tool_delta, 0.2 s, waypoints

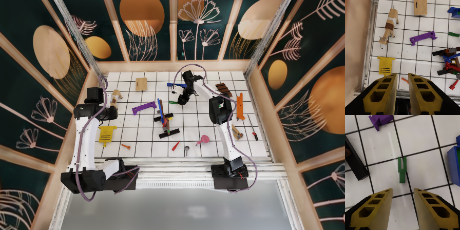R 39 904 650, -43 90 9, 23 1 97, 38. L -327 714 427, -4 88 47, 100 -1 9, 17. Camera 951, -1 86 51, 100 1 0

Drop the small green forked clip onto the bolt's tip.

R500500500500499500501 L500500500500500500499
